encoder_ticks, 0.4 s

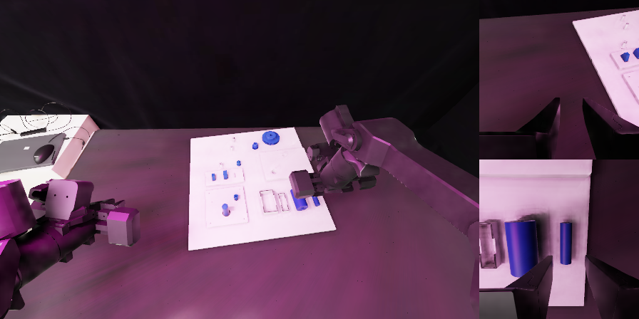R joints 7 121 102 -63 0 0, 438 -197 66, 14 2 -99, 13 -99 0, 28. L joints 10 73 51 -19 14 12, 369 273 161, 76 -11 -64, -15 -99 0, 20. Camera 185 7 548, 60 1 -80, -1 -100 -3
2130,3426,3207,1336,2047,2043,28,2161,2876,2623,1829,2207,2189,20

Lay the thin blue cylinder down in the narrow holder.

2130,3447,3165,1399,2048,2049,30,2161,2876,2623,1829,2207,2189,21
